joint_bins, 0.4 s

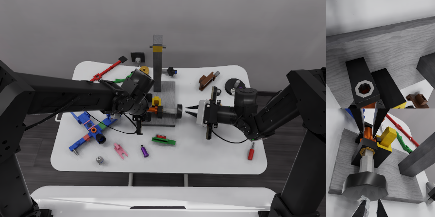R joints 10 119 35 46 -55 -67, 340 -105 73, 31 89 -35, 85 -9 51, 10. L joints -38 111 62 -12 -3 -123, 345 33 65, 37 -27 -89, 92 -2 39, 17. Camera 0 -1 700, 48 -2 -88, 1 -100 3

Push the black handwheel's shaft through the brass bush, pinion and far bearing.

125 155 140 151 107 139 27 128 128 128 128 128 128 0
